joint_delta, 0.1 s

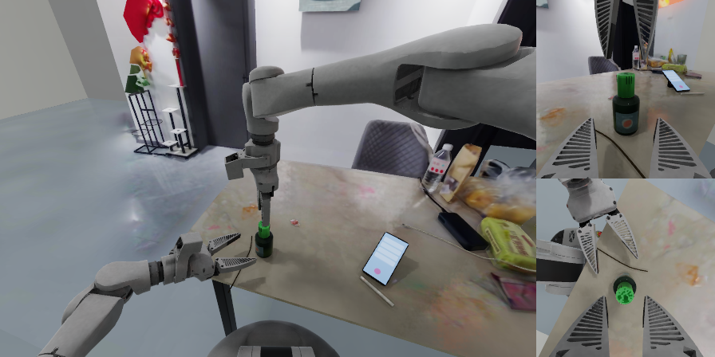R joints 31 -8 -106 -80 31 -56 68, 366 42 177, 0 0 -100, 98 21 0, 62. L joints 87 26 -4 -97 -13 -2 -57, 330 100 66, 51 -82 -26, -85 -53 0, 100. Base. Camera -116 25 629, 83 0 -56, 1 -100 0

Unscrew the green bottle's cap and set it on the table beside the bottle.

R490500497500500501485495 L484490522510515500510499 B500500500
